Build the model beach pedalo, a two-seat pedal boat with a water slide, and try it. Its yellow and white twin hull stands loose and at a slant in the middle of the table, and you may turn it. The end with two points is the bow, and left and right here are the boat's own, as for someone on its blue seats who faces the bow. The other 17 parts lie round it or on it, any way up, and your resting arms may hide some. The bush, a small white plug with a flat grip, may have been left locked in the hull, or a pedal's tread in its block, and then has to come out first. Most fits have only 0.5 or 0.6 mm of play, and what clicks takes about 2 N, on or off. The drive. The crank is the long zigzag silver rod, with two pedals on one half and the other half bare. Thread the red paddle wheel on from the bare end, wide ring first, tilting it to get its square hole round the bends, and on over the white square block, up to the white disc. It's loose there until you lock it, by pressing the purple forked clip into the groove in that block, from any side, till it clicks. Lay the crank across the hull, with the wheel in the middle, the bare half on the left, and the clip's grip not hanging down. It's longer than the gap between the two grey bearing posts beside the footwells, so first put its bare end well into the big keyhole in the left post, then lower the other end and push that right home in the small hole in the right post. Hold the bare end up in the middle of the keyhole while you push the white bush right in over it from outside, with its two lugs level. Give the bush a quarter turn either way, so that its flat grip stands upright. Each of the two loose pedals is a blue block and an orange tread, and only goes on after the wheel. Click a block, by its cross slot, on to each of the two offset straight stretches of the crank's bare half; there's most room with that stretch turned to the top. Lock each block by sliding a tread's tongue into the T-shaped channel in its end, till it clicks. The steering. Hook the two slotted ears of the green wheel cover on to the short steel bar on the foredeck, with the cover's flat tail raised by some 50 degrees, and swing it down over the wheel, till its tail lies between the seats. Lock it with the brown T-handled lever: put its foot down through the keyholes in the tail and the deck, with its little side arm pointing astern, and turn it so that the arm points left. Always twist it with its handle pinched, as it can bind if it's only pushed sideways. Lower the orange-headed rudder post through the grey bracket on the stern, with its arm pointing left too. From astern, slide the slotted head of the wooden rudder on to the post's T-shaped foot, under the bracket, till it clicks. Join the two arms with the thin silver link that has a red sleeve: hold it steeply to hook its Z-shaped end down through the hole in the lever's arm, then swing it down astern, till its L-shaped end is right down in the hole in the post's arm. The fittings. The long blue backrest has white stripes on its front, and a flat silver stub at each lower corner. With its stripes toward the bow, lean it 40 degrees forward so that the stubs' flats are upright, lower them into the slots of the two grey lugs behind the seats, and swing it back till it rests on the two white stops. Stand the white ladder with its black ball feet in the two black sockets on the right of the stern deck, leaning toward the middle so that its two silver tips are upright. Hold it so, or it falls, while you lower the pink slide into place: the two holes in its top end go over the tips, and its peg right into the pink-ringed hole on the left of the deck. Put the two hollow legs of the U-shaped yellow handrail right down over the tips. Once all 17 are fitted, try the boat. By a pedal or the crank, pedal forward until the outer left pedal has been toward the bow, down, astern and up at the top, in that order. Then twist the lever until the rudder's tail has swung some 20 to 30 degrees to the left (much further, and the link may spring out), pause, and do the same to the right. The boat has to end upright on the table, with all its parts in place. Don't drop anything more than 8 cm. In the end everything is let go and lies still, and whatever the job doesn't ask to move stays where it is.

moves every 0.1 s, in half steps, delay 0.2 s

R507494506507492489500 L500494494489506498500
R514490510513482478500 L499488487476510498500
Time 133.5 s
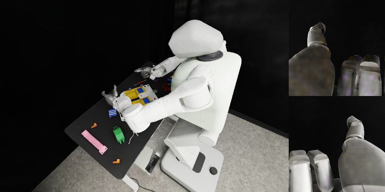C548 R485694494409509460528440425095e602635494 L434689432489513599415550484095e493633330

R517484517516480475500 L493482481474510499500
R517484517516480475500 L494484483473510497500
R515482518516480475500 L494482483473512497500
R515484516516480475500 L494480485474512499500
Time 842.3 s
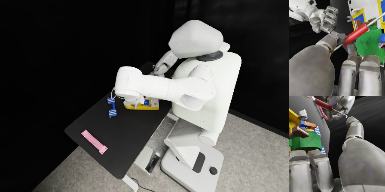C548 R507694454465506406540411479092e592614498 L495691430563551559426563525010e487592344

R523514515 L507498508505506507493
R522514513501498504500 L507500508505506507493
R522512513 L507500508505506507493
R522512513501498502500 L507500508505506507493
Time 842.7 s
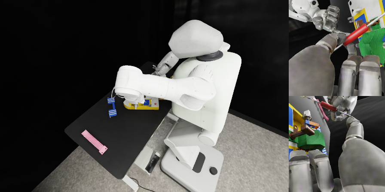C548 R511697457466505406543412480092e594615498 L497691431563552558424558530010e487592346

R523514515501498504500 L507498508505508507493
R519512512 L507500506502506506493
R510506505 L511500511506510511493
L517498517511516517493
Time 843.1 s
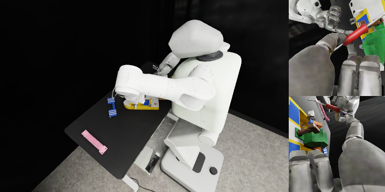C548 R515699460467505406545413480092e596616499 L498691432563553557424554535010e487593347

L520498518511516517493
L520498518510516515493
L519498521511518517493e498514507
L518500519511516517493e500516504
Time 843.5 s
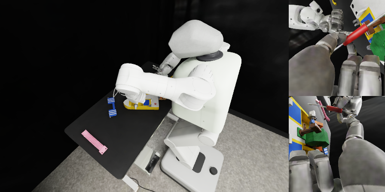C548 R516700460467505406545413480092e596616499 L502690436563556553423541548010e487594351

L515500516510512515493
L517498517509514514493
L515498516507514512493
L513500512507512512493
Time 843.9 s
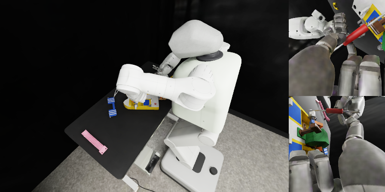C548 R516700460467505406545413480092e596616499 L505690440562560551424529558010e487596353

L511500511506510511493e499514496
L511500511505508509493e497516493
L508500510505508509493
L508498510505508509493
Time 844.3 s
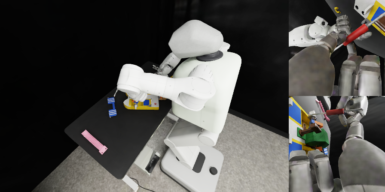C548 R516700460467505406545413480092e596616499 L508690442561562548428519567010e488597355

L507498508505506507493
L507500508505506507493
L507500506504504505493e497512493
L503504503503504503493e496514489
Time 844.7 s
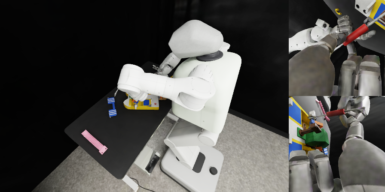C548 R516700460467505406545413480092e596616499 L509690444560564548430513570010e488598356

L500508500501502504493
L500506500501504504493
L501506502
L501506502501502502493
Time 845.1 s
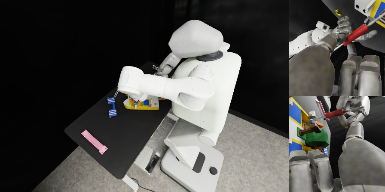C548 R516700460467505406545413480092e596616499 L510690445560565547432509573010e487600355

L503506501503502503493e496516491
L501506502503504503493e498518488
L498508501
L500508500501502504493
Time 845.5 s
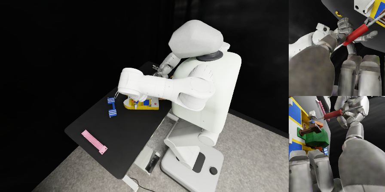C548 R516700460467505406545413480092e596616499 L510692445560565547434507575010e487602355

L502508499
L501506502501504504493
L501506502
Le498512490
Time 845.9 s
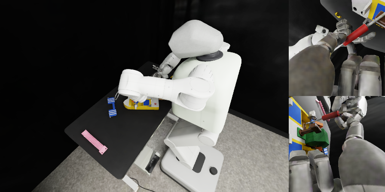C548 R516700460467505406545413480092e596616499 L510693445559566546435505576010e487604355

Le498512488
hold
hold
hold
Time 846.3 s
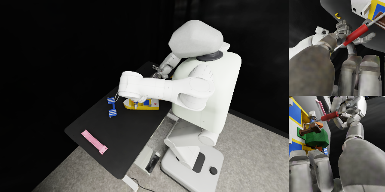C548 R516700460467505406545413480092e596616499 L510694445559566546435505576010e487605354

L498502501
L496502501501502497493
hold
hold
hold
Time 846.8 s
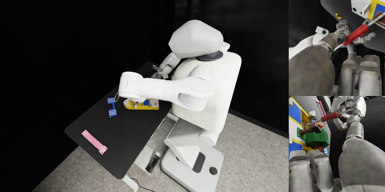C548 R516700460467505406545413480092e596616499 L510694445560566546436505577010e487606354

hold
L498504501
L497506499
L499506498
L499506498498502501493
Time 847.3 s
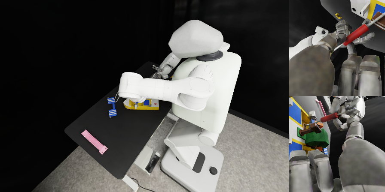C548 R516700460467505406545413480092e596616499 L510695445560566546436505577010e487606354

L499506498
L497506499e498514488
L499504498e498514488
hold
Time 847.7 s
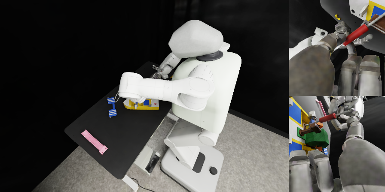C548 R516700460467505406545413480092e596616499 L510696445560566545437505577010e487607354

hold
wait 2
L498502501
L497506499
L499506498501500497493
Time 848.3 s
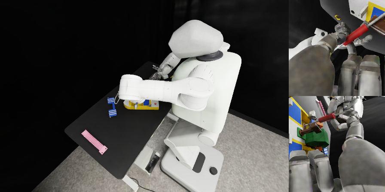C548 R516700460467505406545413480092e596616499 L509696445560566545437505577010e487608353

L500506500
hold
hold
hold
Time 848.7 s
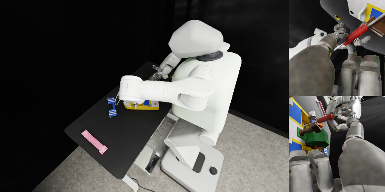C548 R516700460467505406545413480092e596616499 L509697445561565545437505577010e487609353

hold
L507502502497506508493
L514506503495510515493
L516506503494512517493
L516506503494512519493
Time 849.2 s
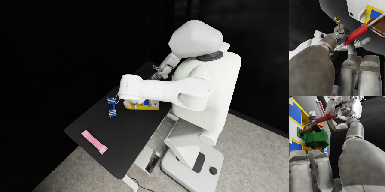C548 R516700460467505406545413480092e596616499 L510698445559569542439504579010e487608355

L516506503494510519493
L515506501494510517493
L515508501494512517493
L513508501494512517493
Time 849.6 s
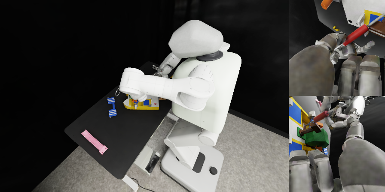C548 R516700460467505406545413480092e596616499 L513699445553578534445501583010e489604360

L513508501496512517493
L515508501496512519493
L515510499494512517493
L513510499494512517493
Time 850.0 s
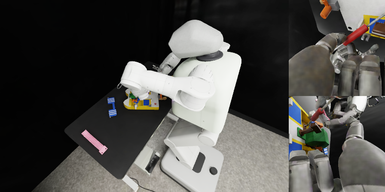C548 R516700460467505406545413480092e596616499 L516701445545585527452498588010e491600366

L514510497494512517493
L514510497494512517493
L512512498494512519493
L512512498494512519493e507496512
